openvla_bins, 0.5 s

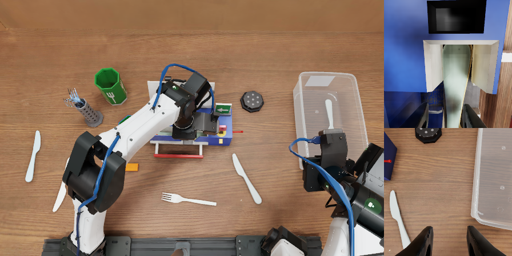R 290 80 660, -4 -24 97, 100 -9 2, 30. L -12 9 849, 11 32 94, -5 95 -32, 30. Camera 861, -1 -35 -94

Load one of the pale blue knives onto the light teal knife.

110 139 145 106 128 109 83 127 118 100 128 129 127 83
